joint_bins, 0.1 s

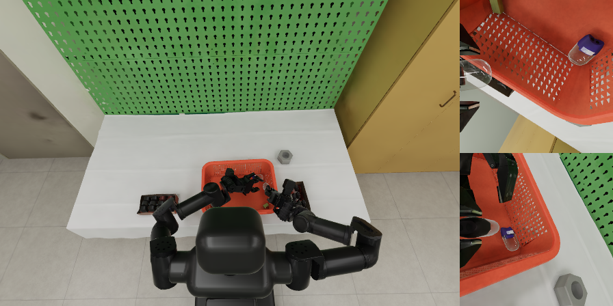R joints -47 -77 90 -135 -105 -15 -41, 420 -201 191, 73 25 -63, -6 -90 -43, 24. L joints -42 22 -66 -94 157 -4 40, 456 -151 183, 24 -80 -55, 56 -35 75, 52. Camera -89 -21 1403, 53 3 -85, 1 -100 -2

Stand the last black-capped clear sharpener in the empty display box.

117 126 122 136 110 154 127 0 128 130 129 125 129 127 129 130
